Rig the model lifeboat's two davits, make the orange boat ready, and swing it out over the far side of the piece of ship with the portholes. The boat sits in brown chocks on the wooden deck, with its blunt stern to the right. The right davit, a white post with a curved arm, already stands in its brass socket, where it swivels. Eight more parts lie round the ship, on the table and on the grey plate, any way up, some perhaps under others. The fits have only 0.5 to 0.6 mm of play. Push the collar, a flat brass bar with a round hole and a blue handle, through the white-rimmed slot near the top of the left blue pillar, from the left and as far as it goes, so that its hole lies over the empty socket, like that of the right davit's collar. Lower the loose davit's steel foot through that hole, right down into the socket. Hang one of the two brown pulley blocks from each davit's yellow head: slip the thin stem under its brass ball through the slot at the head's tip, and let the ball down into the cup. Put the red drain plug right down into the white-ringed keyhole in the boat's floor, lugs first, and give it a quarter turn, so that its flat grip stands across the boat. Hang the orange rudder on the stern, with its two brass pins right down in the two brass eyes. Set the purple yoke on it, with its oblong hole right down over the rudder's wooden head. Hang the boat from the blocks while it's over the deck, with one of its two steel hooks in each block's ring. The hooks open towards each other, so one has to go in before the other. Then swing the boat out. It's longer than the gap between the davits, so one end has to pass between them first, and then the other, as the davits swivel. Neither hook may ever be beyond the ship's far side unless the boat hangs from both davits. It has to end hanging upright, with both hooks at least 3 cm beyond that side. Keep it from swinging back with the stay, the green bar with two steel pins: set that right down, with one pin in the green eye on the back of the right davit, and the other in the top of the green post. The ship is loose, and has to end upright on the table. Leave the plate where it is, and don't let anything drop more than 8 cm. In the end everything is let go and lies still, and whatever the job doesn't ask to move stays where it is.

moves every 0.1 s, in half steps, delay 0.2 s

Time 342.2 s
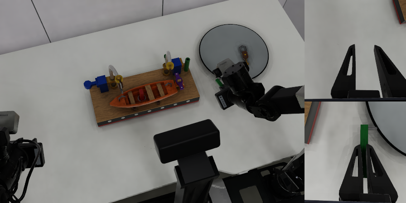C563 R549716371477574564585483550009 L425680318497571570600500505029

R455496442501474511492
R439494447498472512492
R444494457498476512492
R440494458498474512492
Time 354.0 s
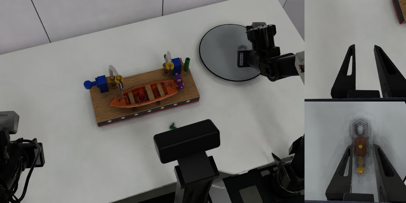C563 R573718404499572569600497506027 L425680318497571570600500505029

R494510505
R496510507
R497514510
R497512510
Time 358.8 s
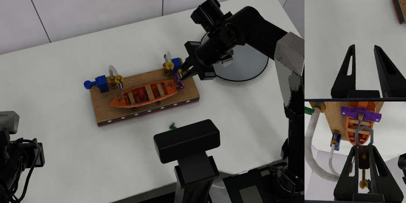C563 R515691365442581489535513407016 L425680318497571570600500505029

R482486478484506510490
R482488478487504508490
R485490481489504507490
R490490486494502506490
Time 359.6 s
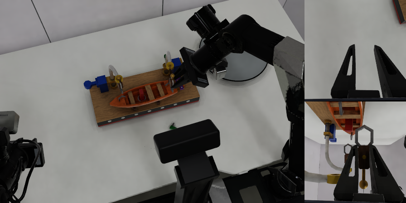C563 R509689359435573481528500404016 L425680318497571570600500505029

R498494514
R500494506
R499492502
R499492502
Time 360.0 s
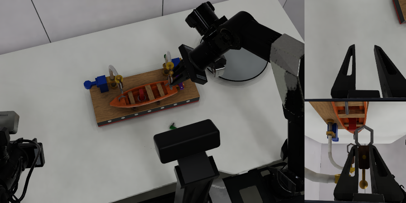C563 R509689361434573480528499404016 L425680318497571570600500505029

R500492500
R502492501
R502494501
R499496502
R500496500
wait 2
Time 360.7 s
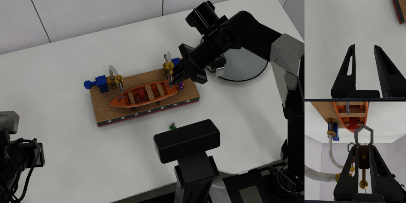C563 R509689361434572481527499404017 L425680318497571570600500505029

hold
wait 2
R500500506
R498500512503500499490
R498498518
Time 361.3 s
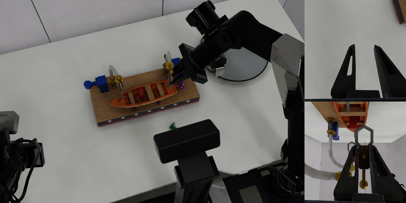C563 R509688361434572481527499404017 L425680318497571570600500505029

R498502512
R499502508
hold
hold
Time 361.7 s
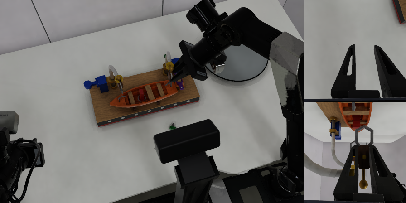C563 R509688363433572481527500404017 L425680318497571570600500505029

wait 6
R498500499501500498490
R497502497
R495500496
hold
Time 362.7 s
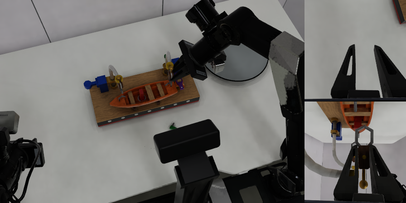C563 R509688364434573482527500404017 L425680318497571570600500505029

hold
hold
hold
hold
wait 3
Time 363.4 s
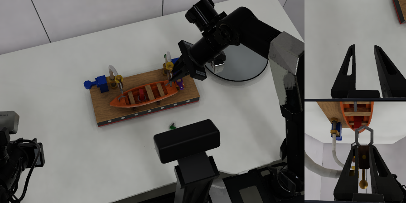C563 R508688363434573482527500404017 L425680318497571570600500505029

R500502506
R503502511
R503502516
R503500518
R501500515
R502502513
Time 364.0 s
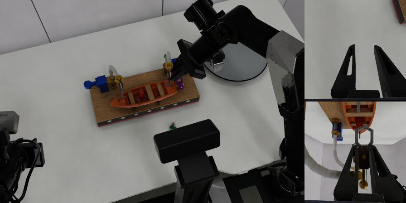C563 R508688365435573482528501404017 L425680318497571570600500505029

R503502516
R503506511
R502512507
R503510503
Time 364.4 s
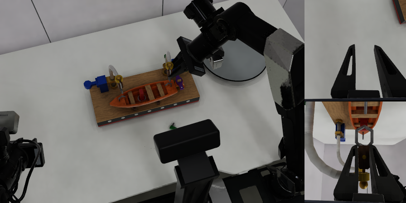C563 R508689367435574482528501404017 L425680318497571570600500505029

R504506501
R504502501
R504502501
R503502503
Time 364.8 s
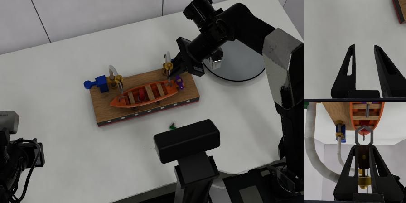C563 R508690367434573481528500404017 L425680318497571570600500505029

R503502503
R503502503
hold
hold
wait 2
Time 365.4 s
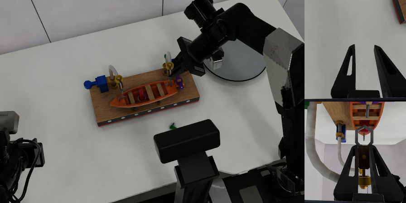C563 R508690368434573482527501404017 L425680318497571570600500505029

R500502500
R498502499
R498502499501500498514
R498502499501500498513
R498502499501500498511
R499498497
R499498497
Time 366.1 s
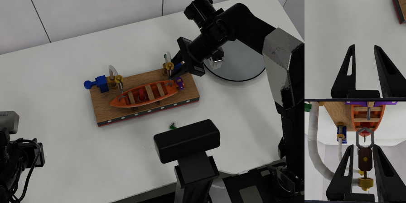C563 R508691368435574482527501404027 L425680318497571570600500505029

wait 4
R514484502
R527468507
R532462512
R529464515
R516478509
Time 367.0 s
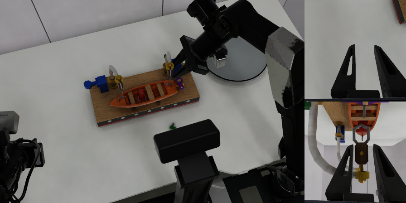C563 R511688368436574481528500404028 L425680318497571570600500505029

R506492506
hold
hold
hold
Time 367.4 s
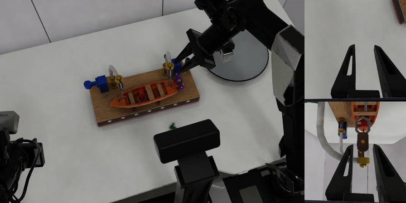C563 R514684369435574482527501404028 L425680318497571570600500505029

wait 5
R495504488508492496500
R493508477516486490500
R490508465523480486500
R490506459526476485500
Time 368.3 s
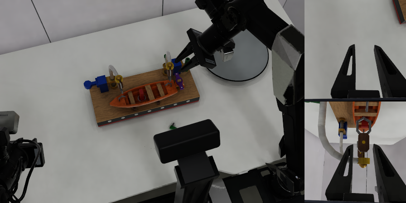C563 R514684369436575483529504405028 L425680318497571570600500505029

R492502460528474486500
R494504460526474483500
R495504463526476485500
R494504467526476485500
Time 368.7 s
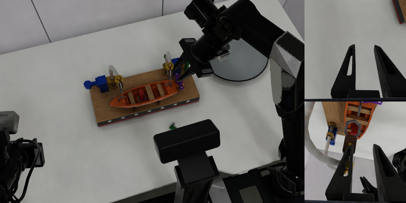C563 R513686363447584489545516412028 L425680318497571570600500505029

R493502470528476486500
R489506474528474486500
R490508478527474488500
R489510482527476488500
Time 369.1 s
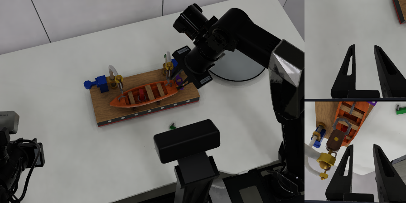C563 R512688358458591497560526425028 L425680318497571570600500505029

R488512486528476486500
R485512487528476486500
R485514489526476485500
R484514491526476485500
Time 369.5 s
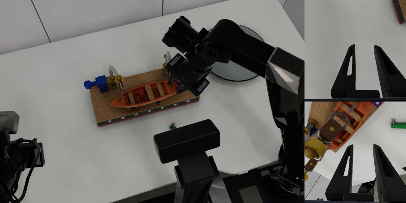C563 R511690356467594509574532441028 L425680318497571570600500505029

R482514492526476485500
R482514490526474485500
R482512490528474486500
R482512490528476486500
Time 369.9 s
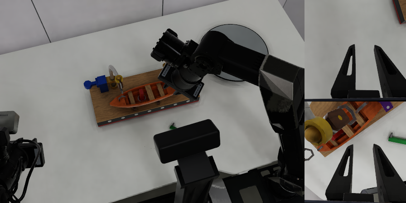C563 R508692356474594522586533461028 L425680318497571570600500505029

R482510490526476485500
R482510490526476485500
R482510492526476485500
R482510490526476485500
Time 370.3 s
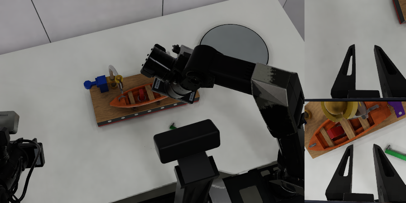C563 R506694355479591536594529482028 L425680318497571570600500505029

R481512494528476486500
R479512493528476486500
R481514494526478485500
R483512495523480488500
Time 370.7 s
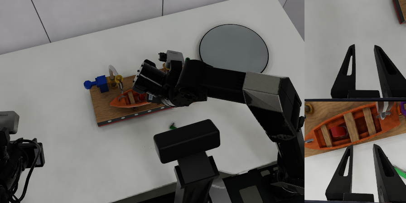C563 R502696356482585549598520502028 L425680318497571570600500505029

R487512496516484490500
R489510494518486491500
R489508496522484490500
R492508493516486490500
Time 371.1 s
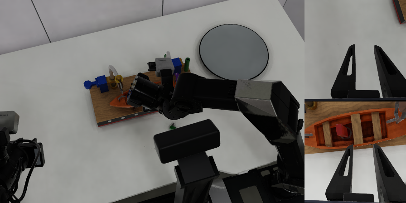C563 R500698356482579559598510517028 L425680318497571570600500505029

R494506494513488492500
R491504495515488492500
R494504494510492495500
R497500495
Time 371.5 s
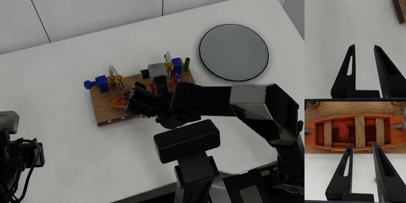C563 R498700356481573566596501526028 L425680318497571570600500505029

hold
R499498497
R499498497
R499498497
R499498496
R499498497
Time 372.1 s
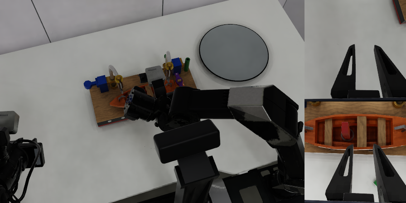C563 R498700356481572567596499529028 L425680318497571570600500505029

hold
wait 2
R496514513
R494528525
R497528524
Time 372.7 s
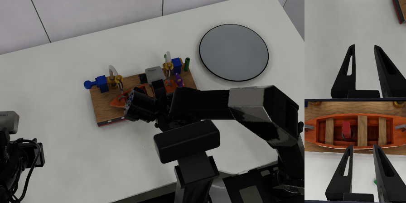C563 R497700355480571567596499529028 L425680318497571570600500505029

R498528525
R497524522
R498524520
R498522518
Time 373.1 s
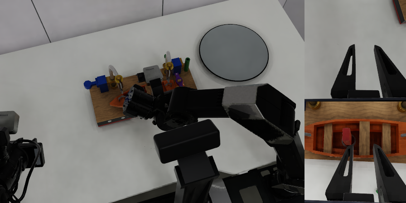C563 R496704359480571568596499530028 L425680318497571570600500505029

R500514513
R500512513
R500514515
R500516519
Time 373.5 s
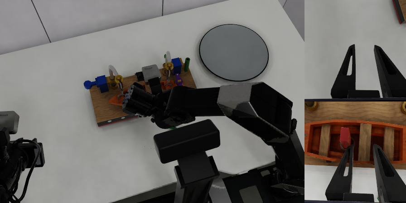C563 R495706361480571568595499530028 L425680318497571570600500505029

R500520521
R502516521
R502516521
R502516521
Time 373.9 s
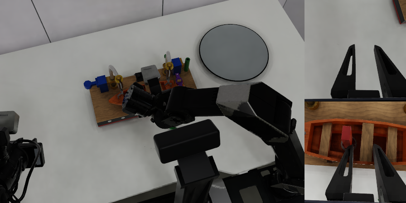C563 R495707361479571567595499531028 L425680318497571570600500505029

R504516522500506500472
R502516521500506500472
R502514521500506500481
R500514519500504500486
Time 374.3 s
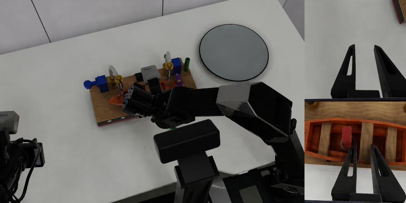C563 R495708361479571567595499531017 L425680318497571570600500505029

R503514518498504499486
R501514517500504500486
R500514519
R500514519
R501514517
R501514517
R500514519
R500514519
R501514517
R501514517
R499506508500506500514
R499500497500506500507
R501502498
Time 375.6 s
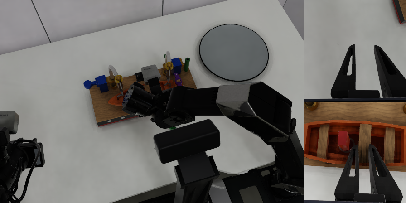C563 R495708361479571567595499531016 L425680318497571570600500505029

hold
R498500506499502502500
R499506510
R499506510500504500500
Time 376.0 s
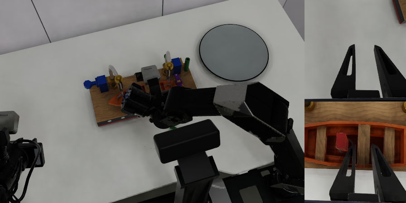C563 R495708362481571568596499528022 L425680318497571570600500505029

R498508512
R497510516498506499500
R500506513
R501504509
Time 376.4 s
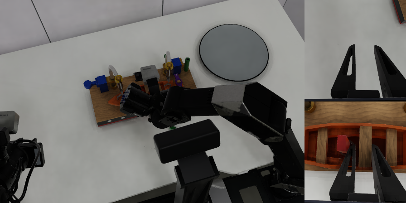C563 R494709363481571568596499527022 L425680318497571570600500505029

R501502504
R501502504
R501502504
R501500504500502500478
R501500503500500500478
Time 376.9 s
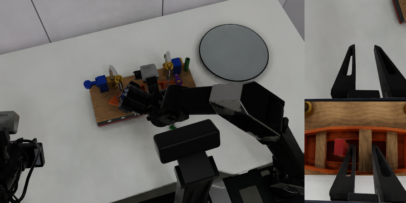C563 R494710364482571568597499526022 L425680318497571570600500505029

R499500502500500500486
R501500503500500500486
R502500501500500500486
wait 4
R503492503
R505484504500498500490
R518484508501494503490
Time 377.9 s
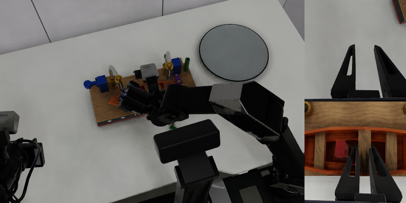C563 R494710364483571568597499525015 L425680318497571570600500505029

R525484512503492503490
R522484511503496503490
R514478502501488503490
R508468496501478504490
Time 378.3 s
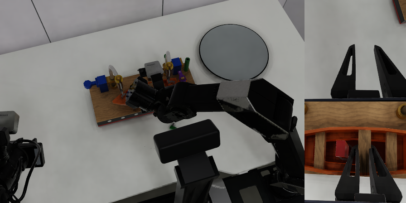C563 R498709365480571567596499530015 L425680318497571570600500505029

R504460495502478507490
R496460492503480505490
R494474492501488504490
R495486496
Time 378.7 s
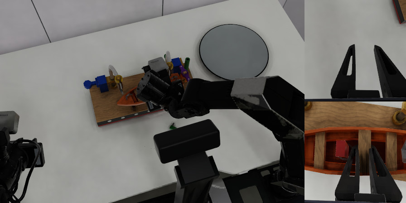C563 R499705365472572564591499542015 L425680318497571570600500505029

R498490499
R496492499
R497492497
R495490496
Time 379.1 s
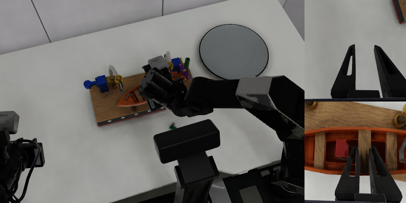C563 R499704364469572562589499545015 L425680318497571570600500505029

R497492497
R496494499
R498496499
R498496499
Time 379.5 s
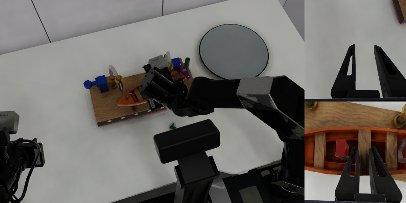C563 R499703364469571563589500545015 L425680318497571570600500505029

hold
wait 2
R494500494503496499490
R487498488503492499490
R483500486
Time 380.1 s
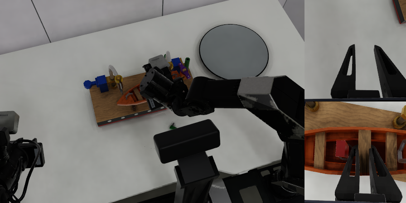C563 R499702364468571563589500545015 L425680318497571570600500505029

R483502488
R480504490497500501490
R482508490
R489506494
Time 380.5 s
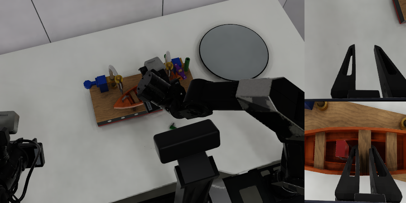C563 R496702363466570562588500548015 L425680318497571570600500505029

R491508495497500503490
R489508496496502505490
R489510496496502505490
R490510497497506501490
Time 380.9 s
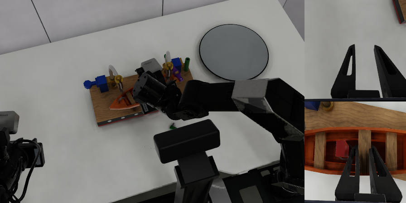C563 R493702362464570562588503548015 L425680318497571570600500505029

R487506500497510501490
R492504499500508500490
R496506499
R501504498
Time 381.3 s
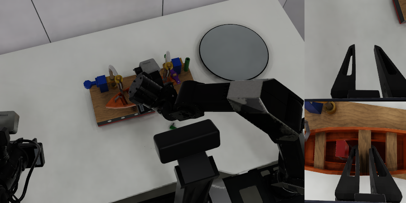C563 R491703362465570562590506543015 L425680318497571570600500505029

R501504498
R500504500
R500504500
R500504500
hold
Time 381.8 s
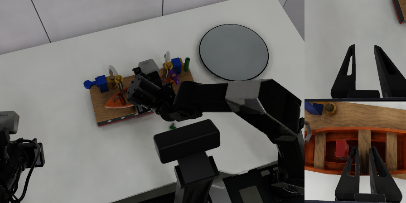C563 R491703362466570562590506543015 L425680318497571570600500505029

hold
R499502504500510500490
R497502510498522499490
R500500513498522499490
R504500514500516500490
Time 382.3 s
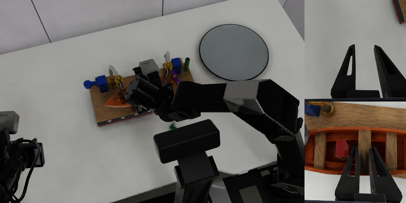C563 R491703362470571564593506537015 L425680318497571570600500505029

R512500510500508500490
R514500509
R517500507
R515506507502500494490
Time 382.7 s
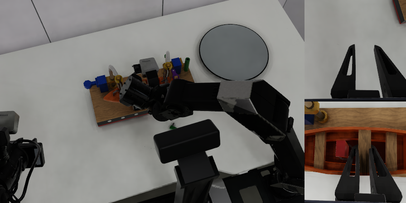C563 R492703363476571566595506529015 L425680318497571570600500505029

R513510506504500489490
R509510505504500489490
R506508502502500494490
R502504501
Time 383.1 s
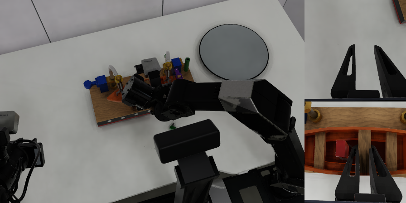C563 R494704364478570568596502529015 L425680318497571570600500505029

R502504501
R502504501
R504504501
hold
hold
R500502500498500499514
R500502500498500499507
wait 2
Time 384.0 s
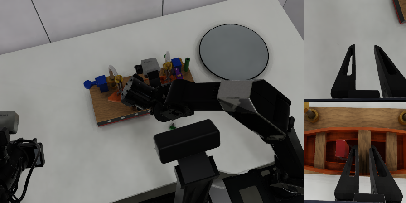C563 R494704365479570568596500529019 L425680318497571570600500505029

hold
hold
hold
hold
hold
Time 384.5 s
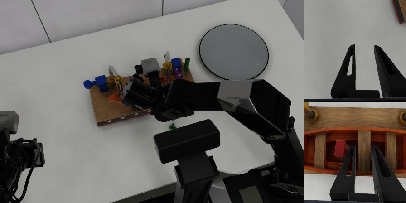C563 R494704365479570568596500529022 L425680318497571570600500505029

R503490490
R507478479
R509468471
R506462466
R507466471
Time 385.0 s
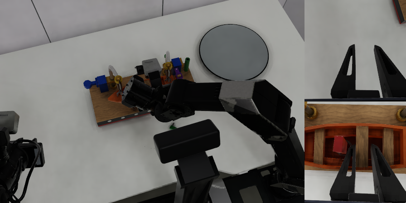C563 R495703363480571567596500528022 L425680318497571570600500505029

R506472475
R502484486
R500492494
hold
